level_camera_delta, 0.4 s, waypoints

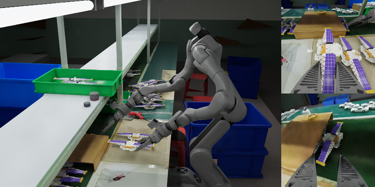R -266 945 1829, -71 66 -23, -11 22 97, 74. L -1 927 1560, -71 67 21, 27 -2 96, 47. Camera 1013, 0 34 94, 100 0 0

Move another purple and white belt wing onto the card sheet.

R484502496499510498501 L500513498498492498457
